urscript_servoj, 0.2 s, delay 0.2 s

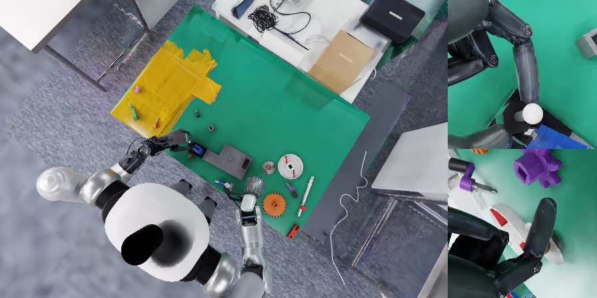R joints -13 -26 45 -96 71 36 21, 342 -207 33, 15 -30 -94, 95 31 5, 40, tips 81 127 66, 56 136 145, 33 96 74, 11 104 76, -12 113 68. L joints 9 1 -6 -102 -21 -20 20, 324 154 106, 14 -82 -56, -98 -20 5, 18, tips 44 -128 82, 5 -128 145, -10 -96 73, -31 -98 75, -50 -97 68. Camera 291 -68 1117, 11 7 -99, 59 -80 1
servoj([-0.2355, -0.4542, 0.7811, -1.6820, 1.2354, 0.6203, 0.3599]) # right
rq_move(156) # right
set_thumb([0.081, 0.127, 0.066]) # right
set_index([0.056, 0.136, 0.145]) # right
set_middle([0.033, 0.096, 0.074]) # right
set_ring([0.011, 0.104, 0.076]) # right
set_little([-0.012, 0.113, 0.068]) # right
servoj([0.1598, 0.0168, -0.0996, -1.7716, -0.3598, -0.3560, 0.3487]) # left
rq_move(207) # left
set_thumb([0.044, -0.128, 0.082]) # left
set_index([0.005, -0.128, 0.145]) # left
set_middle([-0.010, -0.096, 0.073]) # left
set_ring([-0.031, -0.098, 0.075]) # left
set_little([-0.050, -0.097, 0.068]) # left

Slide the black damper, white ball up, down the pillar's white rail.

rq_move(142) # right
set_thumb([0.081, 0.127, 0.065]) # right
set_index([0.055, 0.135, 0.145]) # right
servoj([0.1508, 0.0056, -0.1117, -1.7509, -0.3752, -0.3414, 0.3382]) # left
rq_move(230) # left
set_thumb([0.044, -0.128, 0.083]) # left
set_index([0.005, -0.129, 0.145]) # left
